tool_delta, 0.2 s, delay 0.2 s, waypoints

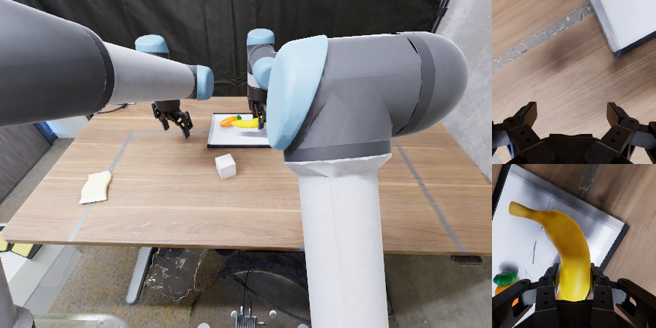R 37 537 708, 0 100 0, 44 0 -90, 34. L -249 525 641, 0 100 0, 86 0 -50, 85. Camera 616, -1 73 68, 100 1 0

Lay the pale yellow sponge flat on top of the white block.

R495489549500500499466 L386449501500500464499
